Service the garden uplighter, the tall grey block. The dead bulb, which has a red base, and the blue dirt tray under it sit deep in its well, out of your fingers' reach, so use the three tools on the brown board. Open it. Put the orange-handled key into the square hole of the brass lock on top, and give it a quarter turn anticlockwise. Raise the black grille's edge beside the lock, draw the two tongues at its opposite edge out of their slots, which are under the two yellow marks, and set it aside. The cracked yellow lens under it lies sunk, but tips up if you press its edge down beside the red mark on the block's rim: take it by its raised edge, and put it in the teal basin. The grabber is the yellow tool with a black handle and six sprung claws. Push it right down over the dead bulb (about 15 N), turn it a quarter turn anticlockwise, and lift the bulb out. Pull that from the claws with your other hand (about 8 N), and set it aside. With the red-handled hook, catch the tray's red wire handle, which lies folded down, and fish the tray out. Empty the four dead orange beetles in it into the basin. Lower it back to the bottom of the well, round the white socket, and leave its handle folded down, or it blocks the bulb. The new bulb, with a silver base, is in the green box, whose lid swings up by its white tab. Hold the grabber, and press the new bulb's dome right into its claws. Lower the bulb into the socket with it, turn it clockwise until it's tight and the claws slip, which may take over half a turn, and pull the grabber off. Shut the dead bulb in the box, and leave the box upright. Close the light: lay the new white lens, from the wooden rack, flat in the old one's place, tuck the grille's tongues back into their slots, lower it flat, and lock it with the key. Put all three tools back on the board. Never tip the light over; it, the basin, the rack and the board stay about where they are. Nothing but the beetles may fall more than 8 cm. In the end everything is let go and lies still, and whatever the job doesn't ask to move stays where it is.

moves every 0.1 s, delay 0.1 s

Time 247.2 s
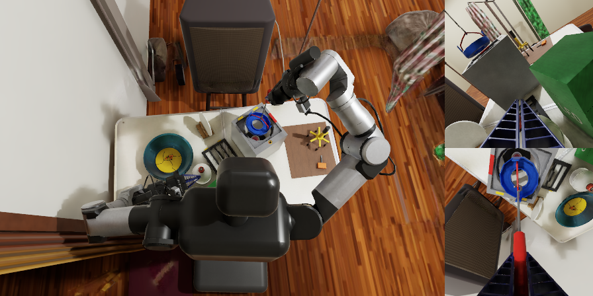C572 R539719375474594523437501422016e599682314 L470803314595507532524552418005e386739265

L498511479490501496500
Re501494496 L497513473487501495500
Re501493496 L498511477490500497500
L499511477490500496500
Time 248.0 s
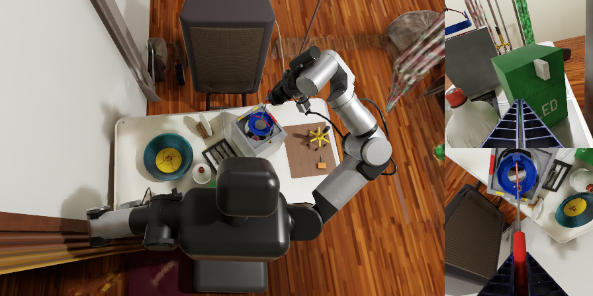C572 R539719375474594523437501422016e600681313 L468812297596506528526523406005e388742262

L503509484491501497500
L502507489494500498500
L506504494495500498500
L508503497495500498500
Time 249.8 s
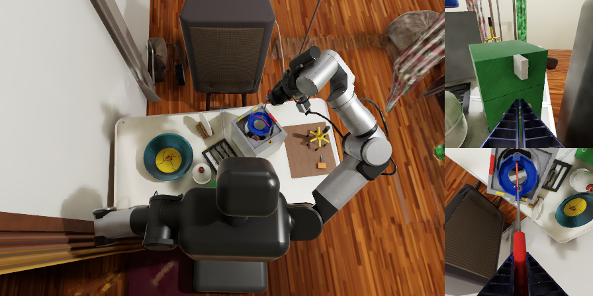C572 R539719375474594523437501422016e600681313 L478817291596506526526500403005e391747262

L520494505
R500504500 L513488504
R500509501 L506483503
R500514501 L503482504
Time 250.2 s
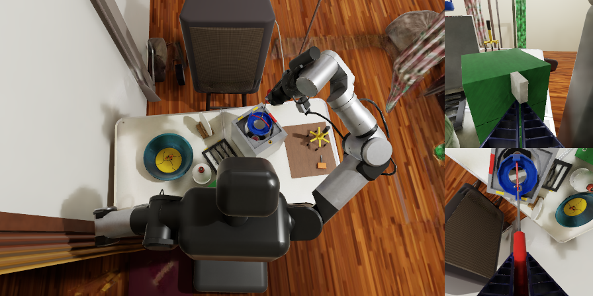C572 R539720375474594523438502422016e600681312 L483814292597506525525500403005e391747262

R501515500 L505481505
R501515500 L508477507
R501516500 L511474509
R501516500 L514474512
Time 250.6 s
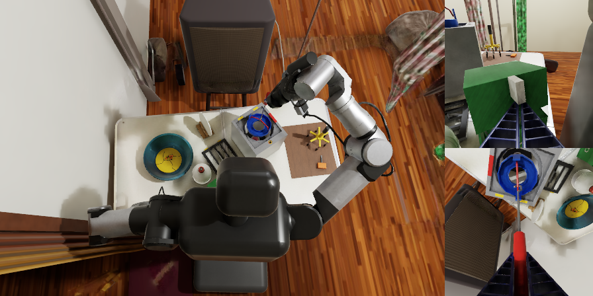C572 R539725375474594523438502422016e602683312 L486806294597506525526500403005e388742263

R502516500 L516475514
R502521500 L517477516
R501526500 L518479517
R501531499 L520482518
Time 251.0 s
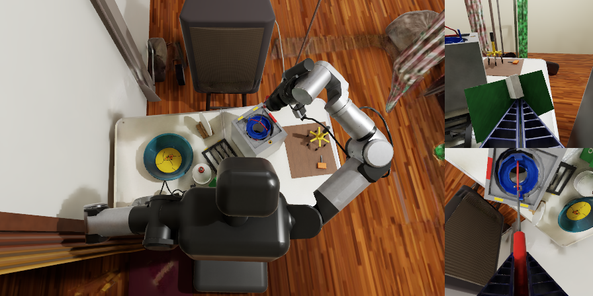C572 R539734375474594523437502422016e604686312 L494796300596506526526500403005e387739265

R501534499 L521484519
R502535499 L522487520
R502535499 L522489520
R502534499 L522493520
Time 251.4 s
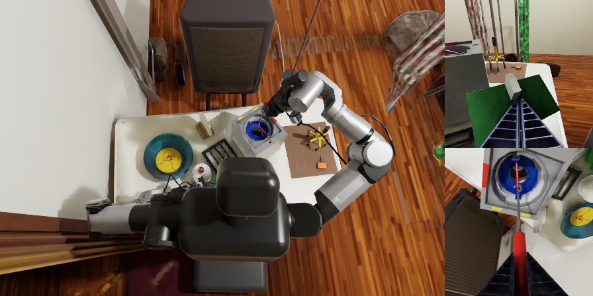C572 R539745376474594523437502422016e606690311 L501792306596506526526500403005e388741269

R501535499 L523495521
R501534499 L522499521
R501535498 L522503521
R500528498 L498503508500499500512
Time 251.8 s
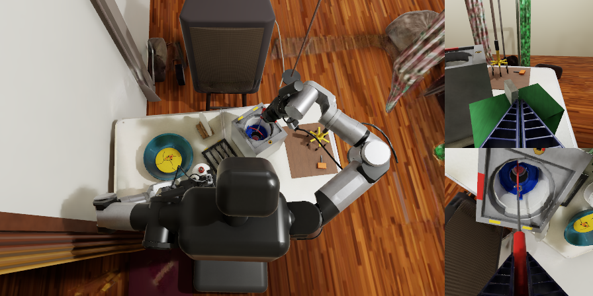C572 R540759376474594523437502422016e608695311 L511791315597505526526500403005e391746274

R500522498 L475499494500499500512
R500513499e501511501 L474501492500500501507
R500512498e501511501 L475498493500500500514
R499512499 L469498491500500500514
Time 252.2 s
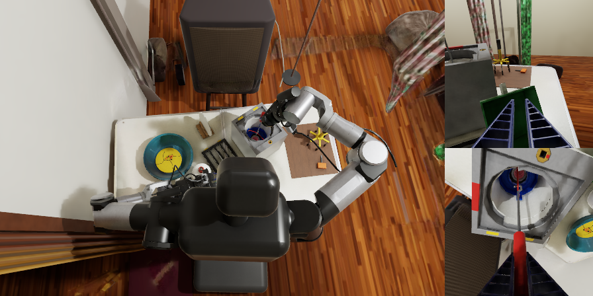C572 R540766376474594523437502422016e609699311 L504790314596505526526501403019e389743273

R499510499 L475501493500500501507
R499510499 L476500493500500501514
R499510499 L473499492500500500513
R499511498 L474501493500499501507
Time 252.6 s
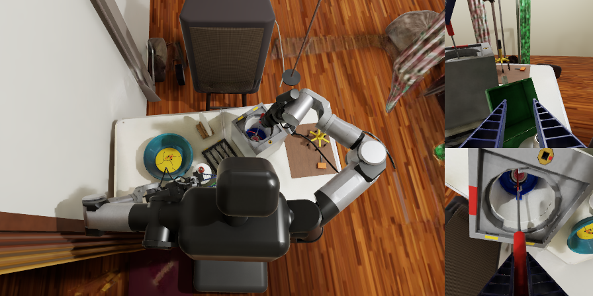C572 R540770376474594523437502422016e609701312 L493790311597505525525501403038e385736271

R499507499 L486501497
R500506499 L489500497500500500514
R500505499 L487499497500500500514
R500506499 L486501496499500501507
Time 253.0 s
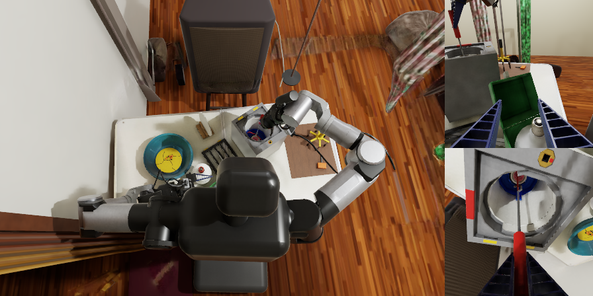C572 R540773376474594523437502422016e609702312 L486790309596505526526501403055e384731270

R499505499 L489500497
R499505499 L491501498
R500504499 L493501498
R500504499 L494500498
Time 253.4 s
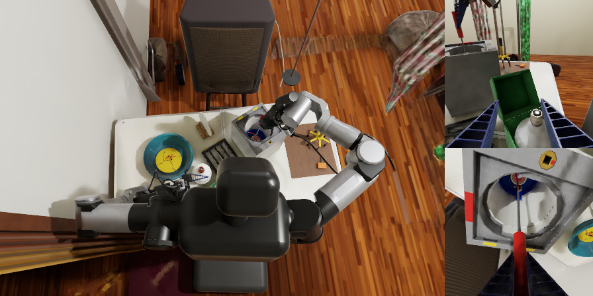C572 R540774376474594523437502422016e609703312 L483789308597505526526500403055e383729270

R499504499 L494500498
R499504499 L493500499
R499504499 L494500499
R500503499 L496501500
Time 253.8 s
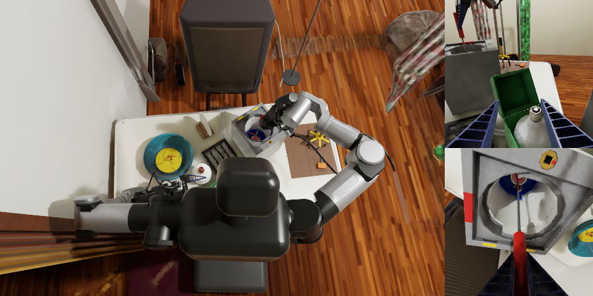C572 R540774376474594523437502422016e609703312 L480789307597505526526500403055e383727270

R500503499
R500503499
R500503499
R500502499
R500502499
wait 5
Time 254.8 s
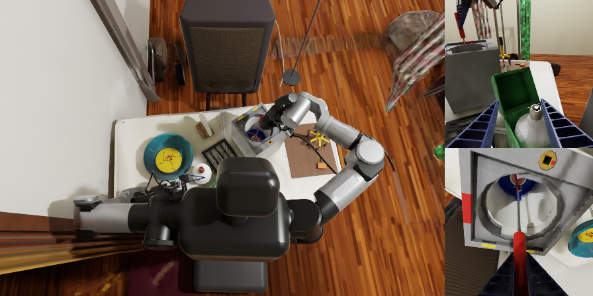C572 R539775376474594523437502422016e609703312 L480790307596506526526500403055e382727270

hold
R503500506500498499490
R504500513501496498490
R506502515
R507504513
R508508511
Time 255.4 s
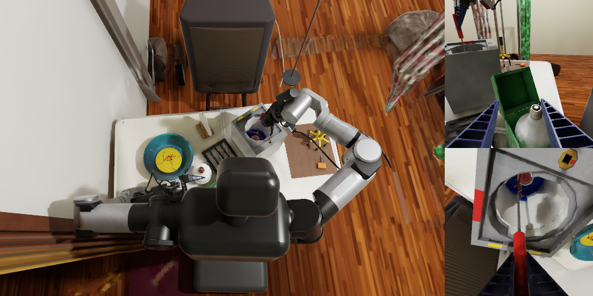C572 R542776380475594522440503420016e607704314 L480790307596506526526500403055e382727269

R506510510
R505512509
R504513507
R503514504
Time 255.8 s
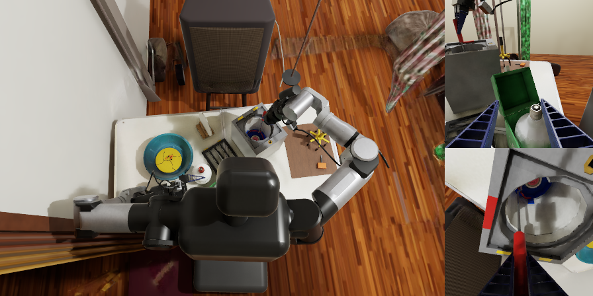C572 R545781384475594522440503420016e607707314 L480790307596506526526500403055e382727269

R501514502
R498508497
R495502493
R494499492
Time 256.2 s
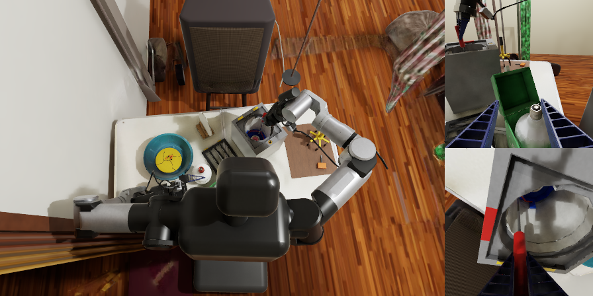C572 R544785383475594522440503420016e606709315 L480790307596506526526500403055e382727269

R495500492
R496489495
R497478497
R497471500
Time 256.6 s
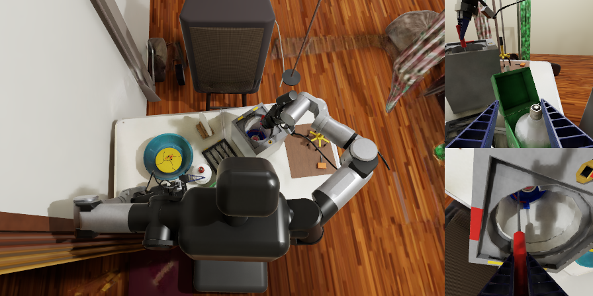C572 R543783380475594522440503420016e607707314 L480790307596506526526500403055e382727269

R497471499
R498468499e500493499
R498463500e499492500
R497472501
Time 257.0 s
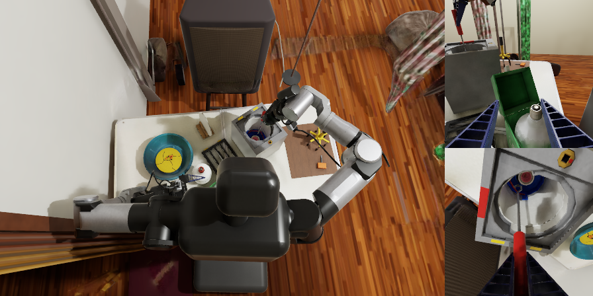C572 R542771379475594522440503420016e607703314 L480790307596506526526500403055e382727269

R499472502
R500467500
R499466502
R499469501 L503514495500502503500
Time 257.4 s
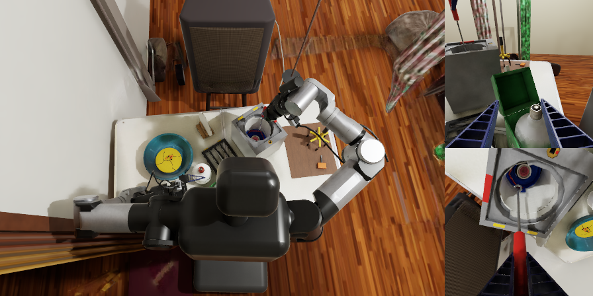C572 R541758379475594522440503420016e606699314 L480790307596506526526500403055e383728270

R499470501 L505528491499505507500
R499471502 L506530490498506508500
R499478501 L505522494498504506500
R498480500 L507517496498503503500
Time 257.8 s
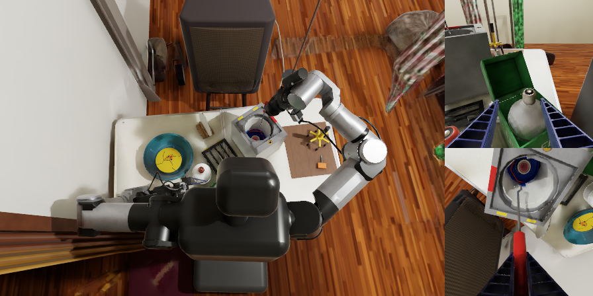C572 R541747379475594522440503420016e605695314 L481800304597516519519501402055e384731271

R498481500 L509515496499502503500
R498483501 L508512497500502503500
R498487500 L507509497
R498488500 L506507499499501501500
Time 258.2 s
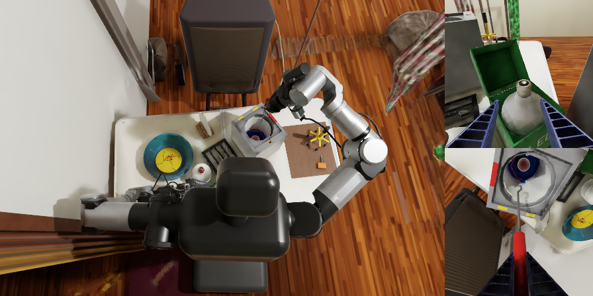C572 R541742379475594522440503420016e604693314 L484805303597519517517501401055e385734272

R499490500 L505507498
R499491500e498502502 L505505498500502501500
R499492500e498502503 L504505498
R499493500 L504505499
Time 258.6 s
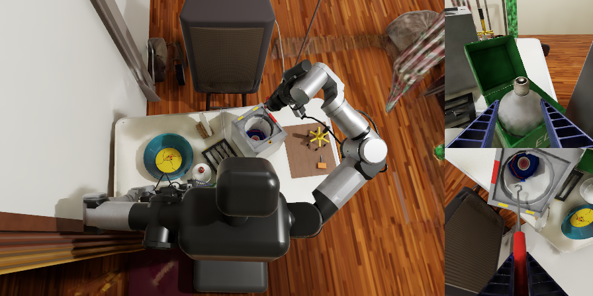C572 R541739379475594522440503420016e603692315 L485808302597521515515501401055e385735273

R499493500 L504505498499501501500
R498494500 L503504499
R499496500 L502501499
R499498500 L502500499
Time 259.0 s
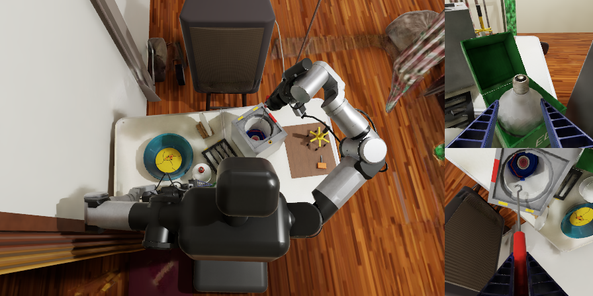C572 R541737379475594522440503420016e603692315 L486809302596522514515500401055e386736274

R499498500
R499498500
R499498500
R499498500
R499498500
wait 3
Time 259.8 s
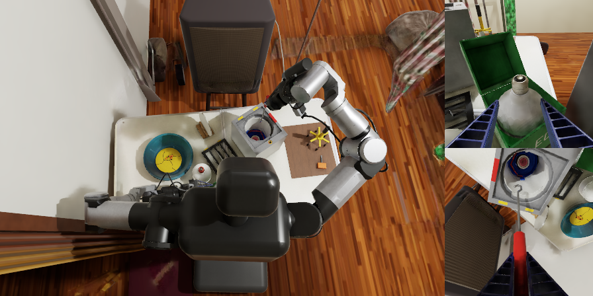C572 R541737379475594523440503420016e603692315 L486809302597522514514500401055e386736274

hold
R502493502503495497490
R505486503505491494490
R508490505507488493490
R510497506508487492490
R514505507507487491490
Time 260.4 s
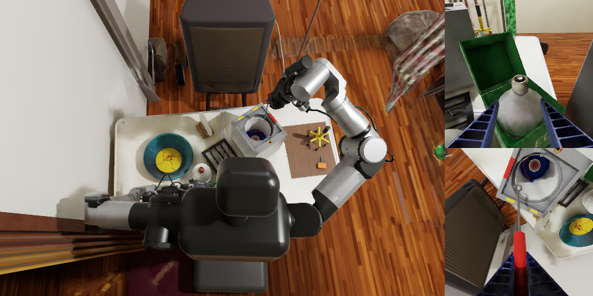C572 R543733381481594528456517412016e602690315 L486809302597522514514500401055e386736274

R516510508507486491490
R519517508508487491490
R520520508508487491490
R522524506507486491490
